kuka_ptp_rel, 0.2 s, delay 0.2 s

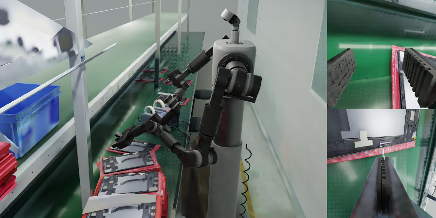R joints -43 91 4 -84 4 94 7, 488 -92 63, 67 -16 -73, 70 -20 68, 0. L joints -101 -89 143 -89 26 50 -64, 644 118 95, 77 -29 -57, -15 -95 28, 50. Camera 125 1767 930, 13 -93 -34, -99 -14 0

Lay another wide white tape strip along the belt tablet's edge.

R: PTP_REL {A1 -0.77, A2 -0.06, A3 1.91, A4 1.38, A5 -1.54, A6 -1.44, A7 -2.25}
R: GRIP(0.1)
L: GRIP(47.8)
